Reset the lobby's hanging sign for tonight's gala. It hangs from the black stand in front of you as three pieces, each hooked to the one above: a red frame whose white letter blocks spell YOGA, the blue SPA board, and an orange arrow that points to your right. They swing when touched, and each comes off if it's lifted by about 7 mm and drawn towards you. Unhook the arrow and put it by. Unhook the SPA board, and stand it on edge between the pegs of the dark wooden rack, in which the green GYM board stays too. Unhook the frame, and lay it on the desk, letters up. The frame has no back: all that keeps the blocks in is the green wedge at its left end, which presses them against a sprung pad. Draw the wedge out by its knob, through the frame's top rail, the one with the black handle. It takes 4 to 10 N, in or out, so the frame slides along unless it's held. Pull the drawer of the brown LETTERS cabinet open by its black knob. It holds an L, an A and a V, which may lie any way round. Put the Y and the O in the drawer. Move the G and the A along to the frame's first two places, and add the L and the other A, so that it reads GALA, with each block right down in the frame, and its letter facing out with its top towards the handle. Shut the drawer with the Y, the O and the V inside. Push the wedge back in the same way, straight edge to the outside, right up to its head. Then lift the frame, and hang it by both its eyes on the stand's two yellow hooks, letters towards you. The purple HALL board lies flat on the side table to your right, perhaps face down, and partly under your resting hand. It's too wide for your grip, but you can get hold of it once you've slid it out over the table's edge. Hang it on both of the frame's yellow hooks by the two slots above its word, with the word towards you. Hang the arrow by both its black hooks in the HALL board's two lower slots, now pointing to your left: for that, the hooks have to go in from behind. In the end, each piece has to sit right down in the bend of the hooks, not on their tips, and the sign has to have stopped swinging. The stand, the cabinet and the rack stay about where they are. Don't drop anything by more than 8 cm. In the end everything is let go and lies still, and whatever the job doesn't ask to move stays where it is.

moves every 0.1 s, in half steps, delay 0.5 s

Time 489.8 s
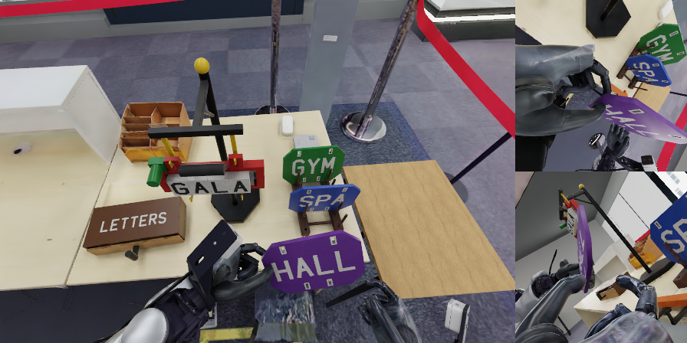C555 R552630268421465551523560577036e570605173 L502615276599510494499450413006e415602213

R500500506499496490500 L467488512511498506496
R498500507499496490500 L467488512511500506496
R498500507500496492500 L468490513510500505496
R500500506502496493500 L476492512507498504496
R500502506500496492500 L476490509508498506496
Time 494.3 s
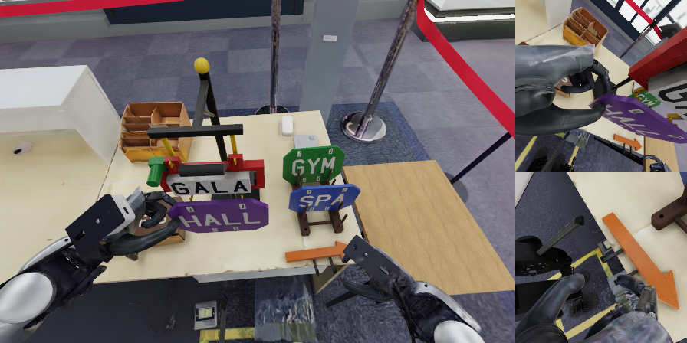C555 R545642281434576500535531588039e590604195 L460598293593537506506499400006e383588218

R494504520498486466500e468506533
R491504519498486469500e456508530
R487504518498488472500
R488504519498486469500
R489504518498486469500
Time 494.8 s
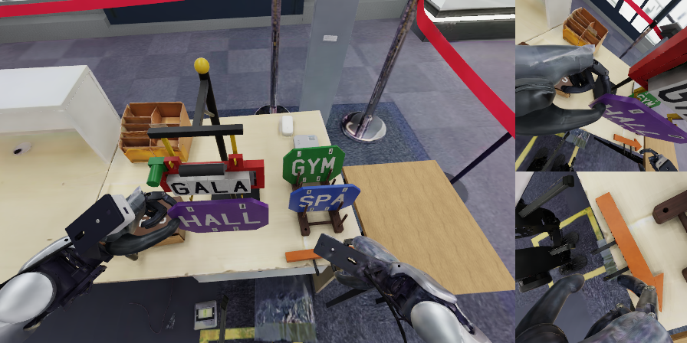C555 R543645284462592490531522592039e589604205 L460598293593537506507499400006e383588218

R492498515499492482500e460504513
R490500510499494484500
R490504510498492480500
R492502512498490480500
R494500514499492482500e467500514
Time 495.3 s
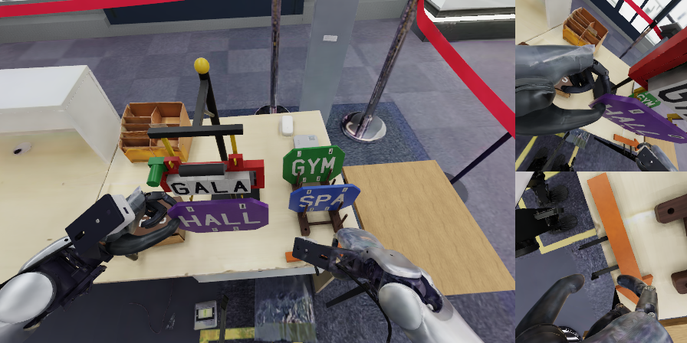C555 R542647288494599484524517596039e583604214 L460598293593537506507499400006e383588218

R495502513499492482500e461502509
R487502507498494486500
R493500510501494486500
R494500511501494486500
R495502510499494484500e471498507
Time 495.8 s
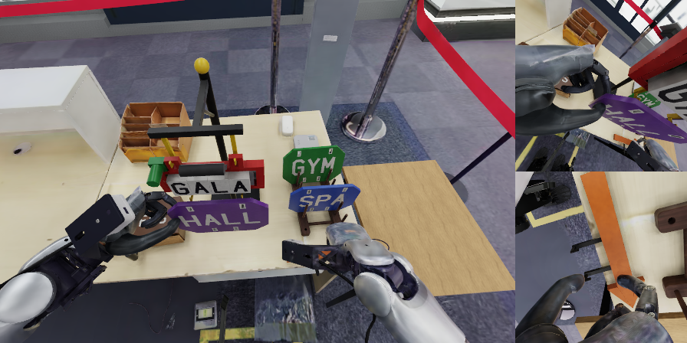C555 R541649290514597483519514597039e576604218 L460598293593537506507499400006e383588218

R495502510499492484500e466498504
R488504505498492486500
R491502508499494484500
R494500511501494483500
R495500510501492483500
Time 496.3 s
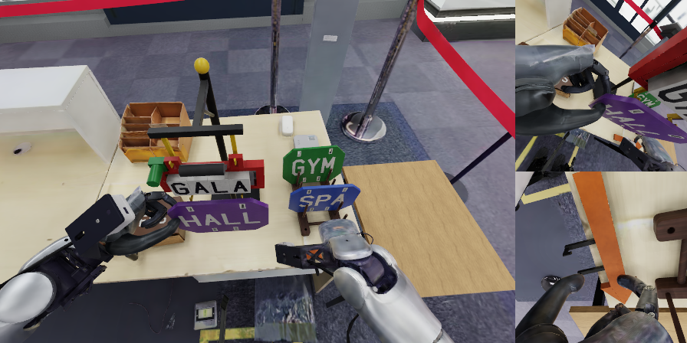C555 R540650292530594483514513598039e570604221 L460598293593537506507499400006e383588218

R494500511499492484500
R497500508500496492500
R498496507
R500498503
R500498503
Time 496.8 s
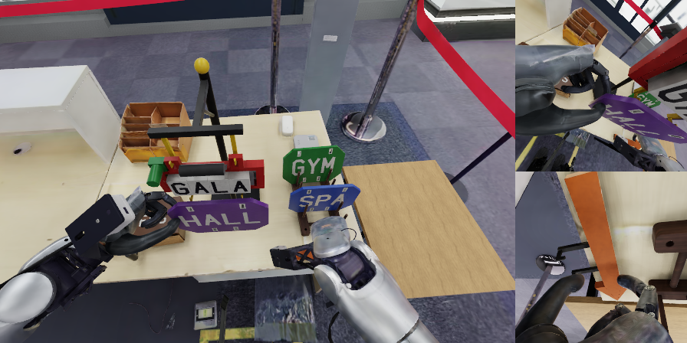C555 R539651293545588484510513599039e564603224 L460598293593537506507499400006e383588218

R500496503
R500498503
R500498503
R500498503
R500496503
R500496503
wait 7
L500500506
L498500510497504500497
L498498510
L498496513
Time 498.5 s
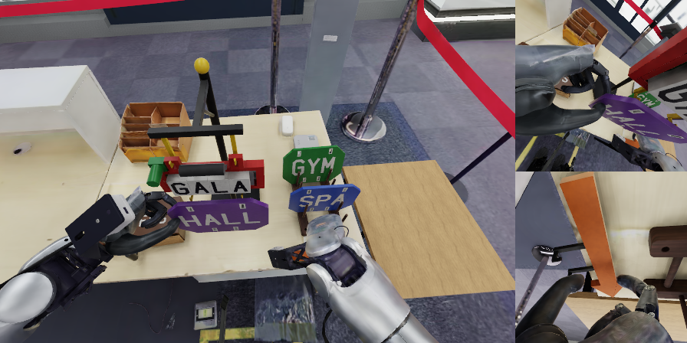C555 R538651295550585485508512599039e563602226 L460598293593537506507499400006e383588218

L501498510
L501500510
L501500507
L501500507
L500500508
L500498508
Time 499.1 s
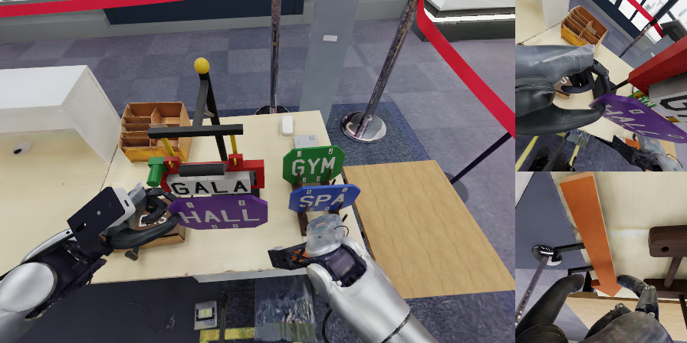C555 R538651295550585485508512599039e563601226 L460598296593537504505498400006e384587219

L500498506
L500500506
L500500508
L501500510
L501498504
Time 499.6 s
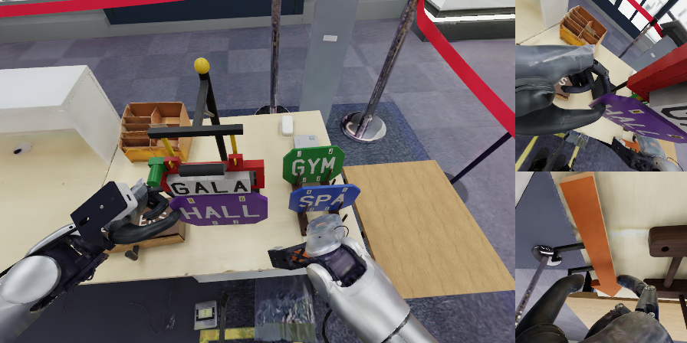C555 R538651295550585485508512599039e563601226 L460598298593537504505498400006e385587221

hold
L500500500
L500502500
L500506500
L500508500
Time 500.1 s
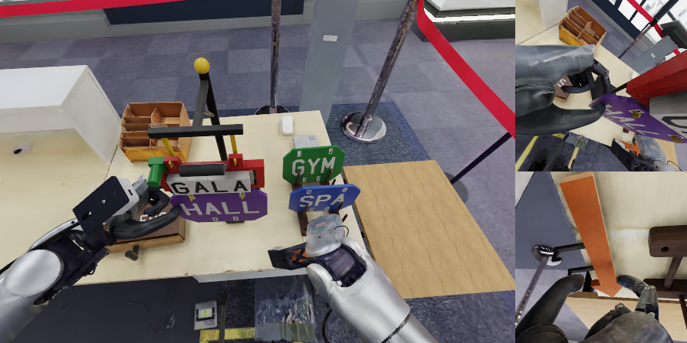C555 R538651295550585485508512599039e563601226 L460598300593537504505498400006e385587222

L501508499
L501506499
L500504497
L500504497
L500504497
L500504497
L500504497
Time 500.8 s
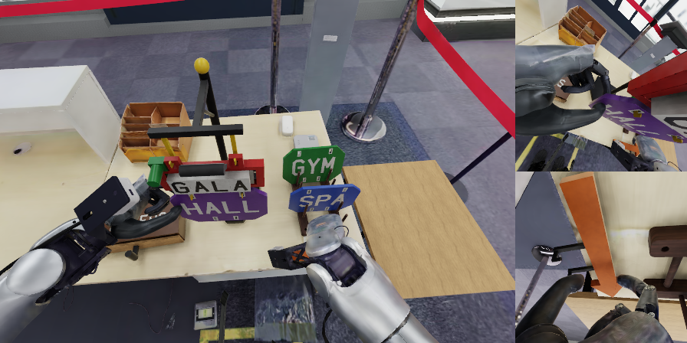C555 R538651295550585485508512599039e563601226 L460599300593537504505498400006e386587222

L500504497
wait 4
L500504497
L502506496
L500504497499500501514
L500502500499500501505
hold
hold
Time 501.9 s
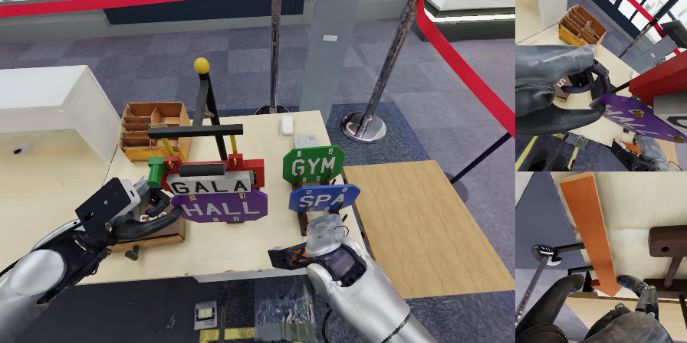C555 R538651295550585485508512599039e563601226 L460599300593537504505498400006e386587222

hold
hold
hold
L499498501500500500507
L499500501500500500507
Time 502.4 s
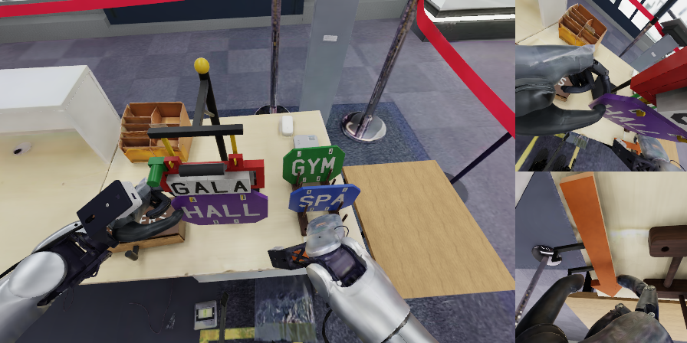C555 R538651295550585485508512599039e563601226 L460600299593537503504498400008e386587222

L499500501
hold
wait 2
L500498500500500500528
L500498500500500500528
L500500500500500500513
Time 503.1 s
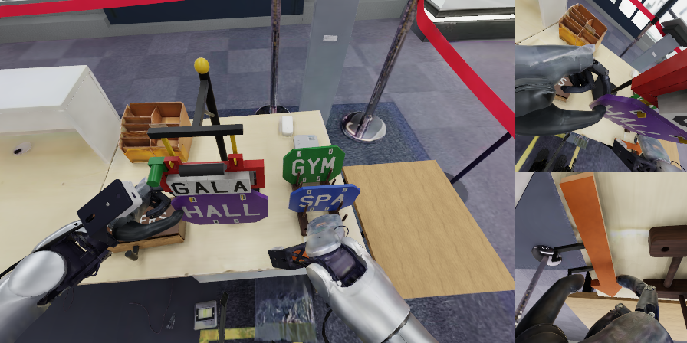C555 R538651295550585485508512599039e563601226 L460600299593538503505497400010e386587222

hold
hold
hold
L493496498
L487494498
L483494499
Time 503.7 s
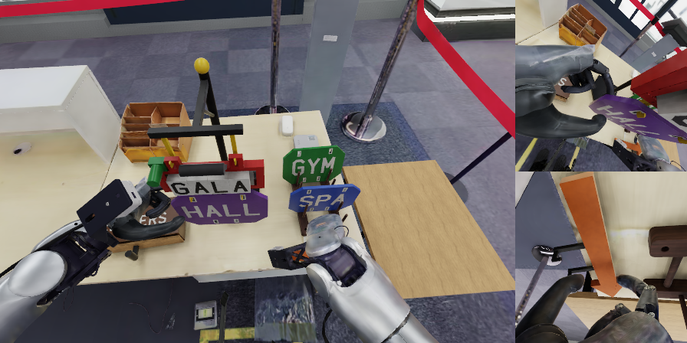C555 R538651295550585485508512599039e563601226 L460600299593538503505497400035e385587222

L485496498
L486496499
L489496500
L490498498
L493496498
L493498498
L490498498
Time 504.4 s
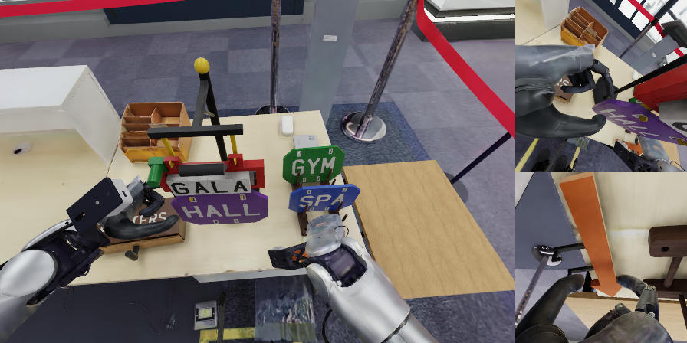C555 R538651295550585485508512599039e563601226 L457599299593538503504497400035e383586221

L490496498
L490498498
L490498498
L490498498
L490498498
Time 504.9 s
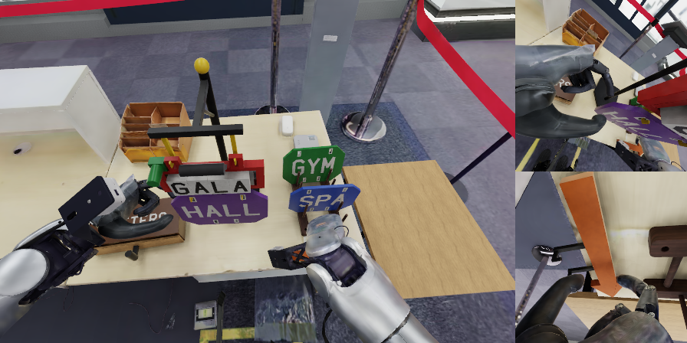C555 R538651295550585485508512599039e563601226 L455598299593538503504497400035e382585221

L490498498
L492498497
L496498498
hold
hold
